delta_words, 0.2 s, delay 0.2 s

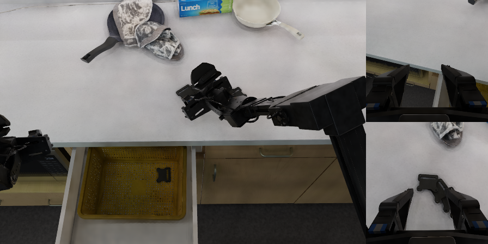R 13 798 560, -43 60 67, 77 -13 62, 60. L -407 722 380, -20 59 78, 97 0 24, 58. Camera 845, -2 87 50, 100 2 0

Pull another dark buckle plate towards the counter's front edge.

R right 6 down 11 near 1 tipnear 1 cw 1 open 1 L right 0 tipaway 0 open 1
